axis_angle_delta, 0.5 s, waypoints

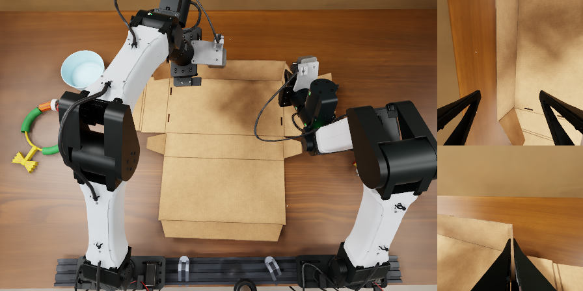R 503 -163 58, 91 23 -34, 21 -97 -9, 3. L 506 82 101, 27 -30 -91, -96 1 -29, 92. Camera 65 30 788, 30 0 -95, -1 -100 0

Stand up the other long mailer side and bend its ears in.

right position: 0.0 0.0 0.0; gripper: 0.0
left position: 0.1 -1.6 -3.9; rotation: 0.10 0.43 -0.90 1.8; gripper: 9.3
